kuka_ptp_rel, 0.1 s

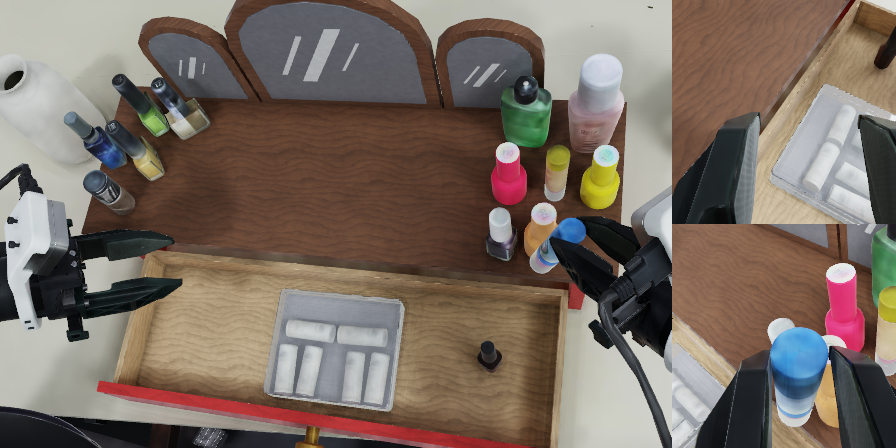R joints -3 -71 -45 -15 68 59 49, 265 -218 222, 65 67 -36, 65 -73 -21, 17. L joints -28 67 9 -28 -64 52 -44, 256 89 184, 33 -85 -41, -91 -40 11, 34. Camera 95 -189 709, 34 25 -91, 9 -97 -23

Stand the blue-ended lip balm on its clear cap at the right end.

R: PTP_REL {A1 -1.43, A2 -0.55, A3 3.95, A4 0.71, A5 -2.73, A6 -2.46, A7 -0.80}
R: GRIP(0.0)
L: PTP_REL {A1 4.68, A2 0.31, A3 4.04, A4 0.27, A5 1.50, A6 -0.92, A7 -1.30}
L: GRIP(35.1)
